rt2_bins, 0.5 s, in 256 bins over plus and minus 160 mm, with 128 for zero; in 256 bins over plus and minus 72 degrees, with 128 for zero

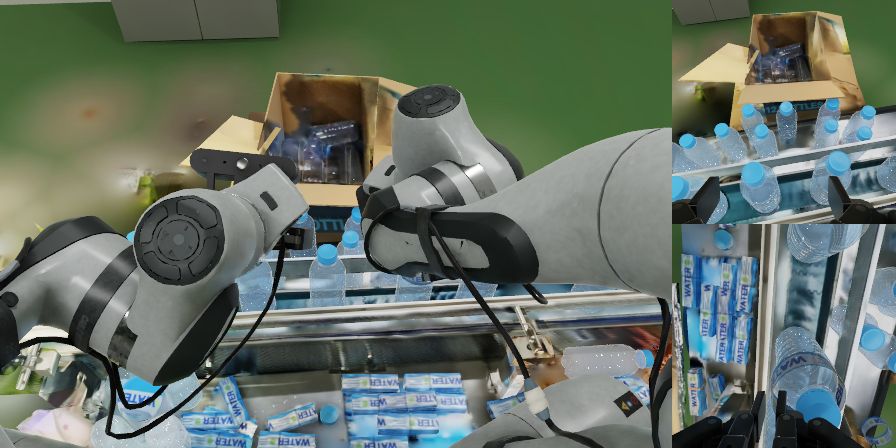R 340 -220 266, 0 -12 -99, 99 11 -1, 14. L 339 31 388, 61 -8 -78, -17 -99 -3, 90. Camera -127 -49 1002, 61 -3 -79, -5 -100 0

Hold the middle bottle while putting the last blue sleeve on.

0 137 121 173 128 129 121 209 121 87 68 125 105 137 0
